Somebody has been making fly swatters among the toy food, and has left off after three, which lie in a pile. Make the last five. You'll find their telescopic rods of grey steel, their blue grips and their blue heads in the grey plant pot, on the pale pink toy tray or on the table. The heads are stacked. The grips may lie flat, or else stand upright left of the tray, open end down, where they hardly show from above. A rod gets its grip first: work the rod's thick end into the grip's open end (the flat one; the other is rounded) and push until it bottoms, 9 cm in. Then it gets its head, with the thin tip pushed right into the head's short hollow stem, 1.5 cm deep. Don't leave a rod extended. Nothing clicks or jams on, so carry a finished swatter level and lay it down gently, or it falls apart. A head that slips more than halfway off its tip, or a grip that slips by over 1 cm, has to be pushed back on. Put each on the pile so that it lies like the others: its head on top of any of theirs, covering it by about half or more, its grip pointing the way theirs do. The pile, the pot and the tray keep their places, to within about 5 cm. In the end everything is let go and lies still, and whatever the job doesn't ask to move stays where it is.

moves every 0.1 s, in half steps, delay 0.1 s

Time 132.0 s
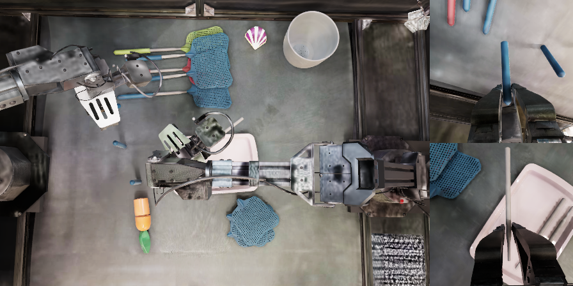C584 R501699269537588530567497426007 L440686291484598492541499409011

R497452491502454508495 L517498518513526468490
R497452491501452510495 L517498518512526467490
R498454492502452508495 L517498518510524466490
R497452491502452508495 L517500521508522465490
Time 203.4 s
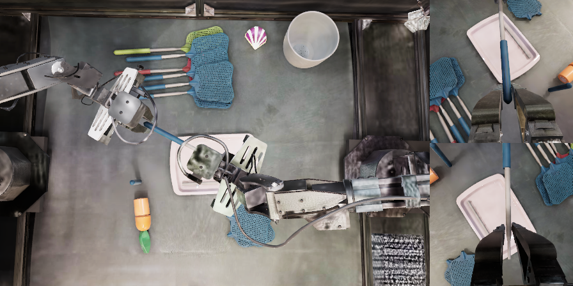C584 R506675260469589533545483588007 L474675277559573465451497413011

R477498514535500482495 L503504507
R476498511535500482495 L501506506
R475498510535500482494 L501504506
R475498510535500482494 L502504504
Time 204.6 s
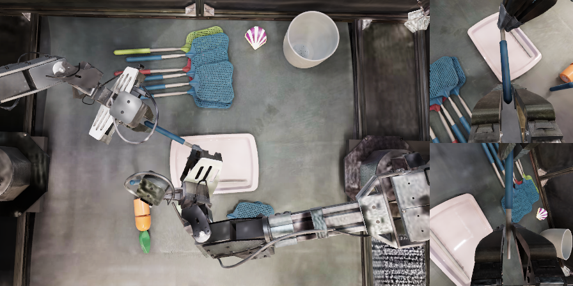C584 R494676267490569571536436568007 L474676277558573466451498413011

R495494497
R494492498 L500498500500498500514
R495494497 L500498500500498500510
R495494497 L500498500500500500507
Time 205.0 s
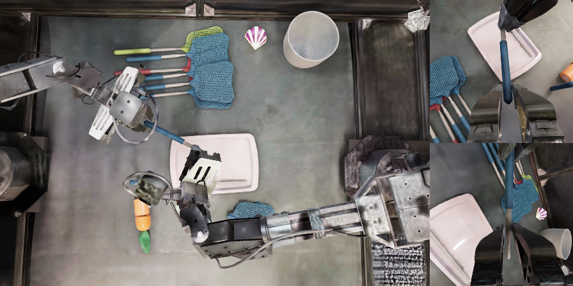C584 R494676267490569571535435568007 L474676278559573466452498412020

R498492499
R498494499
R499494497
R501496498 L508500495
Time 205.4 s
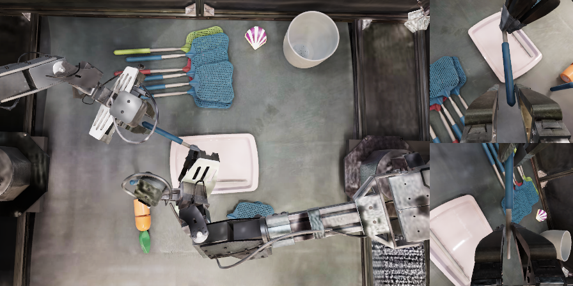C584 R493676267489569571535435568007 L474676277559573466452498412020

R501496498 L514500493502500504500
R501496498 L530500484504500505500
L538502482506500506500
L531504485504502505500
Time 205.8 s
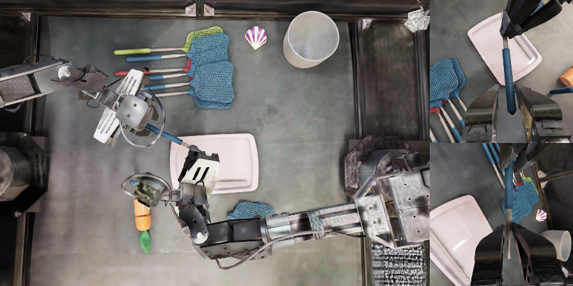C584 R493676266489569571534435568007 L478676275557575467452498412020

L526504489504502505500
L524502492504500505500
R501498503 L524502492504500505500
L520502491
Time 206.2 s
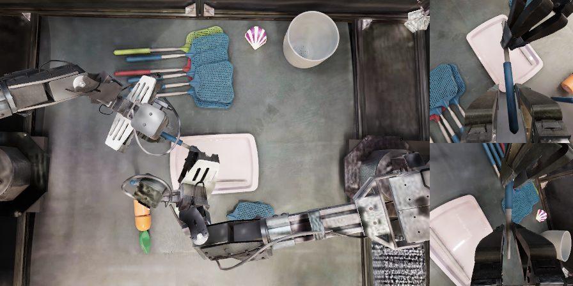C584 R493676266489569571534435568007 L482676273555577468452498412020

L518502495
L517500496502500504500
L517500496
L518500495
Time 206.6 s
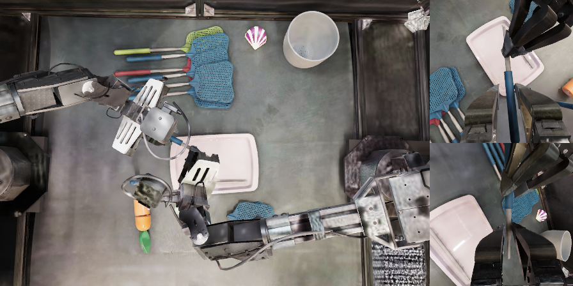C584 R493676266489569571535435568007 L485676271553578468452497412020

L511502498
L506502502
L503500502
hold
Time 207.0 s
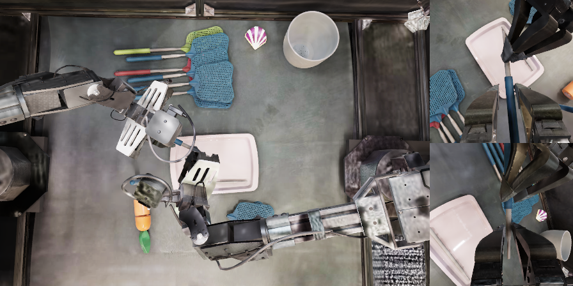C584 R493676266489569571535435568007 L486676271553579468452497412020

L503502502502500501480
L503500502502500501480
L504500505502500501489
L502500504502500501490
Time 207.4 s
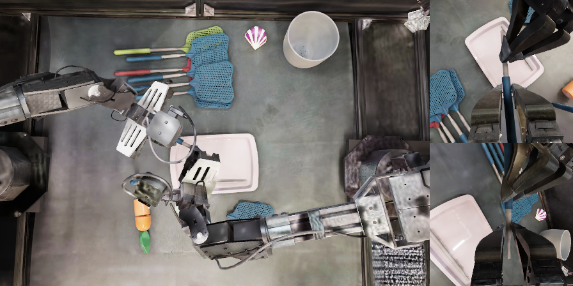C584 R494676267490569572535435568007 L486676271552579469451497413011

L502500504501498498490
R498498496
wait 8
R498498496
R498498496
R498498496
hold
R498498496500498500521
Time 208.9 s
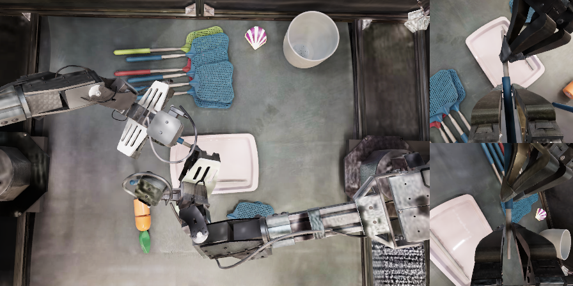C584 R494676267490569572535435567007 L486676271552579469451498413011

R497498498499498502521
R498500496500498500515
R504504501 L495502497
R503504502 L495502497
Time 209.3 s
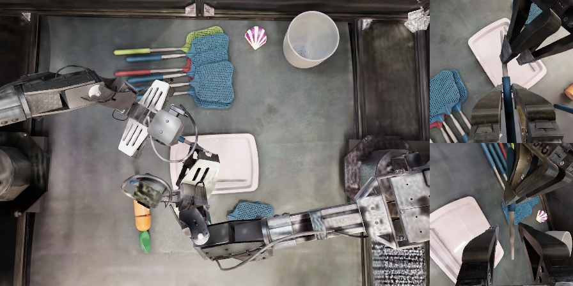C584 R493675266488569571535436568026 L487676271554579470452499412011

R503504502 L495502497
R503504502 L497502498
R504494493 L497502498
R504484486
R508468465496500502500 L488500497500508500490
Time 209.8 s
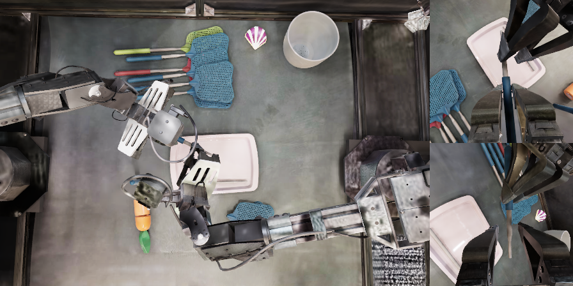C584 R494674266489569572535435568026 L487676271553579469452498412011

R513456447492498505500 L480500494500512500490
R526468434485496512500 L467500485500518500490
R535488427480494516500 L461496479499522497490
R535504439481494514500 L464496479499520497490
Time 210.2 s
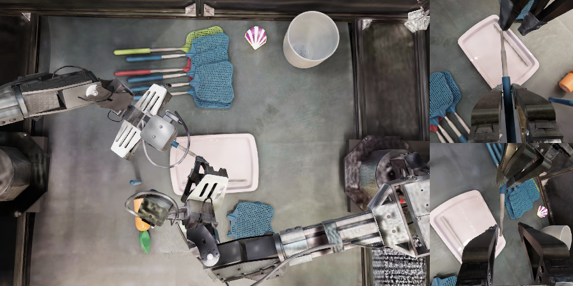C584 R497669255483573566537442573026 L482677268549579463442498419011

R540524445481494511500 L468498472499520497490
R545536446478496512500 L470498469499522497490
R547542447478494512500 L472500465499522497490
R548548445477494514500 L472500458498524499490
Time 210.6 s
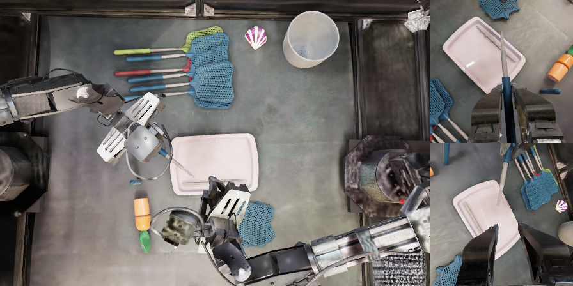C584 R504672245474579556539455580026 L476677263545579457432499427011

R549554446477494514500 L473500454498526499490
R549556451476494511500 L475500450498526499490
R548560452476494511500 L477500451498524499490
R548564455476496511500 L477500451498524499490
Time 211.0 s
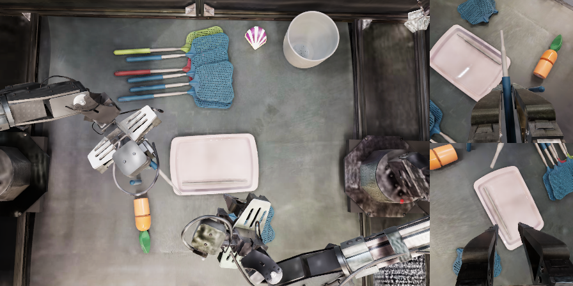C584 R511680236464583543540472587026 L472678256538578451422500438011

R546566456479494510500 L476502453498524499490
R541566462480494509500 L482502462498520499490
R534562470483494508500 L487502472498514499490
R529556478486496507500 L491500480498510499490
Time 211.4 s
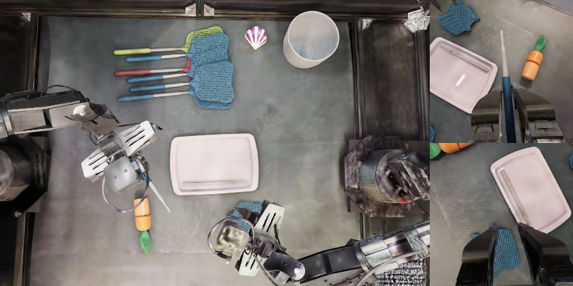C584 R517689229456585531539487591026 L469678249533578446415500448011

R524550485490498505500 L494500484498506499490
R522544488492498502500 L493498486497506501490
R518532495 L495498490
R517530496497498498500 L495498492
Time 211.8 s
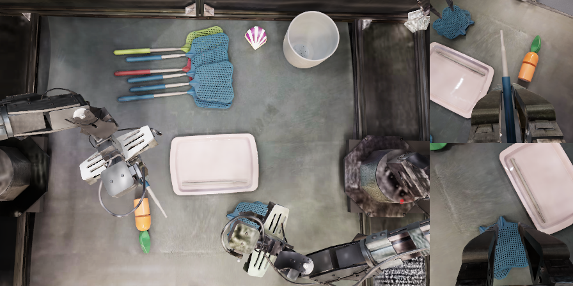C584 R520694226452584524539495592026 L468678248531577445413500451011

R514530500498498499500 L499498494
R514530497496498499500 L499498494
R513532499 L501500496
R514532500497498498500 L501500496
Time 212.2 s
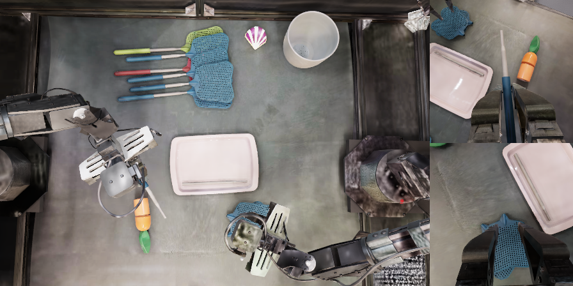C584 R520696225450584521538499592026 L468678248531577444413500451011

R516534501 L501500496
R516530501
R513526502
R512524503
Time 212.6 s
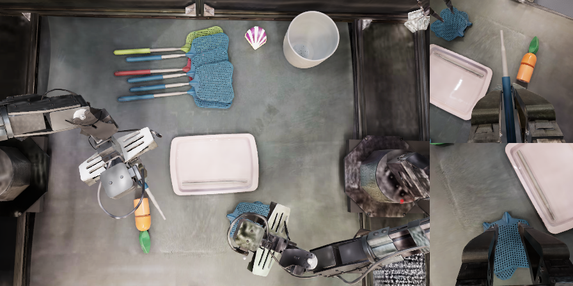C584 R521697224449584519537501593026 L468678247531577444413500451011

R513524506
R513524506
R513524506
R511520505
R505512503
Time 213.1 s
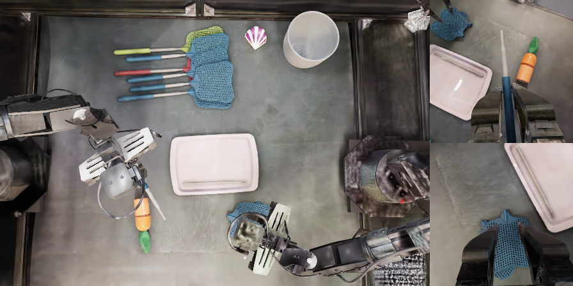C584 R522699225451585520537500593026 L468678247531577444413500451011

R503506502
hold
hold
hold
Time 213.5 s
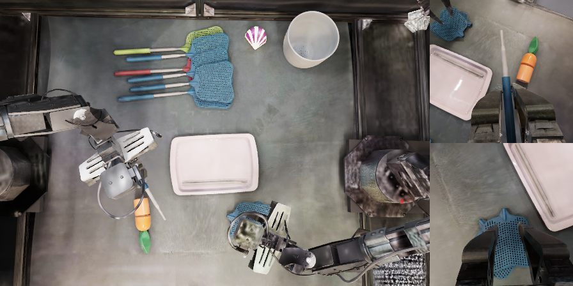C584 R522700225451585520537499593026 L468678247531577444413500451011

hold
R492504502499498502500
R485512505499494502500
R470522509499490502500
R459532516499486502500
R460534517499488502500
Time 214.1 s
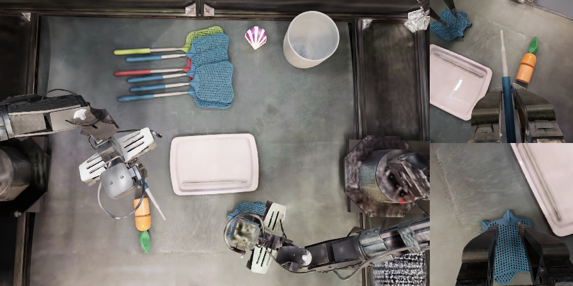C584 R519704224450585516532500595026 L468678247531577444413499451011

R467532514499490502500
R478526507501494503500
R485518505
R490512505
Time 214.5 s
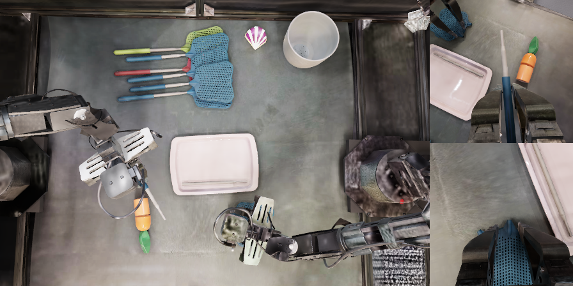C584 R516710225449585514527500596026 L468678247531577444413499451011

R493510507
R495504508
R496500507
R497498508
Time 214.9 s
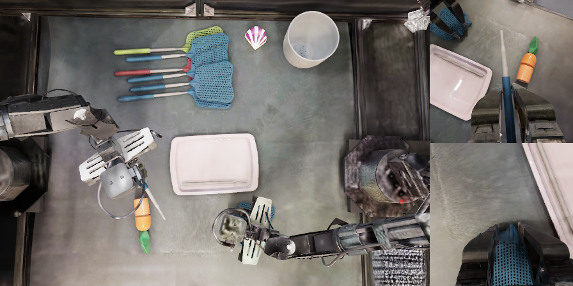C584 R515711225449585514526500597026 L468678247531577444413499451011

R496498509
R496498509
R498498506
R498498503500500500474
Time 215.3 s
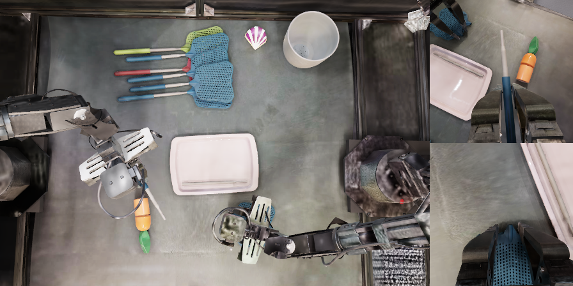C584 R515711226449585514527500596026 L468678247531577444413499451011

R498498503500500500475
R499498502500500500488
R498498499500500500493
R498498499500500500493
